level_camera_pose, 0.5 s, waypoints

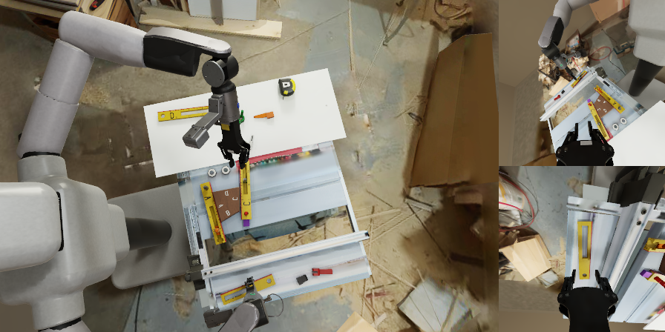R 15 1076 -201, 7 100 5, -33 -2 95, 47. L -36 850 171, 12 71 -69, -86 42 29, 24. Camera 1135, 0 98 19, 100 0 0
R504769200507600505467498595047 L491712293512571431414542529024

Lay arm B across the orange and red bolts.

R503774200507600504464499593048 L490709294524557421410544505025
